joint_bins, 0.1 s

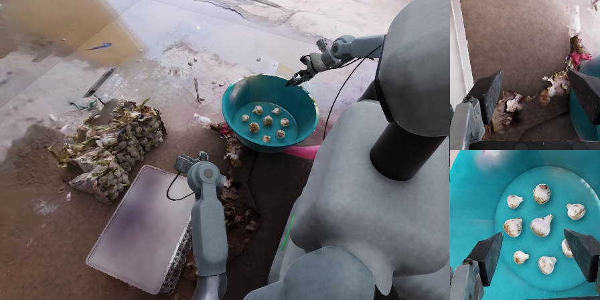R joints -152 23 85 78 105 -35 -23, 265 -673 287, 54 14 -83, -48 -76 -44, 65. L joints 32 -63 25 -106 -110 25 -61, 471 -66 294, 42 -45 -79, -4 -88 48, 65. Camera 168 295 1145, 23 -47 -85, -90 -44 0

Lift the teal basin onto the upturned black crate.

127 127 126 119 123 131 118 166 126 123 132 131 131 130 126 166
